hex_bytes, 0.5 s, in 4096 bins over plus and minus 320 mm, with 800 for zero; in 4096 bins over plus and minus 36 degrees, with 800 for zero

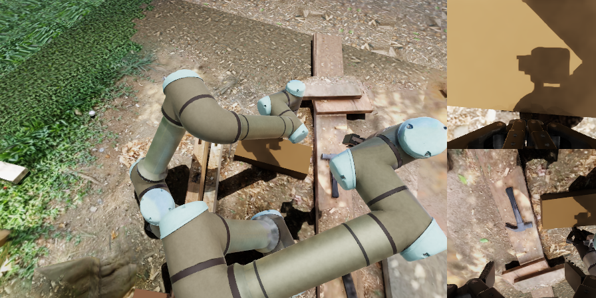R 423 643 387, 21 87 44, -91 0 41, 87. L 281 1019 686, 0 100 -8, -96 2 29, 0. Camera 1074, 0 85 52, 100 0 0

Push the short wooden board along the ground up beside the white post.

80080080080080080000188E7E87DB7F181087BFFF
